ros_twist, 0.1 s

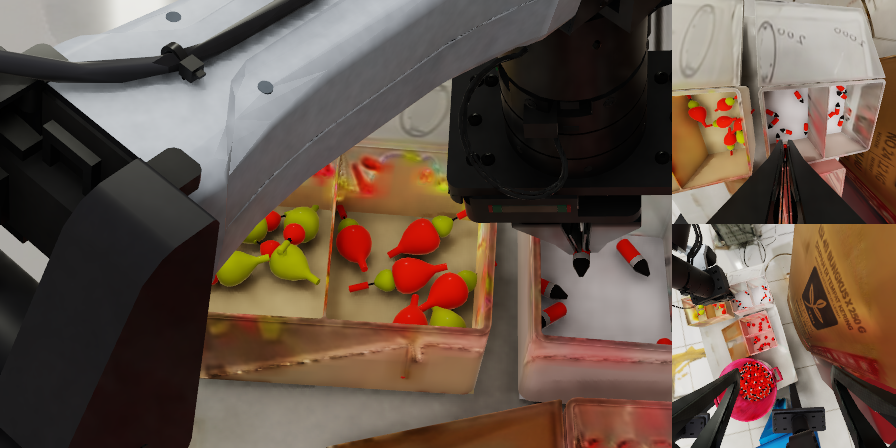R 279 -181 306, 45 -2 -89, -1 -100 1, 98. L 474 -9 84, 16 -17 -97, 20 -96 20, 6. Camera 0 -3 703, 57 13 -81, 30 -95 6

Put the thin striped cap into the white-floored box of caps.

right_twist: {linear: {x: 0.000, y: 0.000, z: 0.000}, angular: {x: 0.00, y: 0.00, z: 0.00}}
right_gripper: {position: 0.098}
left_twist: {linear: {x: -0.004, y: -0.029, z: -0.083}, angular: {x: 0.10, y: 0.10, z: 0.02}}
left_gripper: {position: 0.001}
